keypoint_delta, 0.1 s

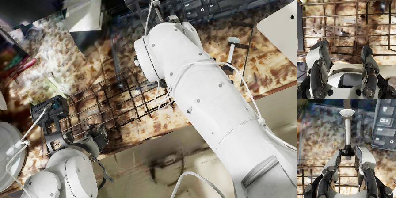R -224 798 501, -23 73 64, 95 4 30, 27. L -404 808 279, -21 76 61, 95 0 32, 59. Camera 853, -29 88 38, 95 31 0

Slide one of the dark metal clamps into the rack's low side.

R500502500526502508474500492 L500500500461500487539500513
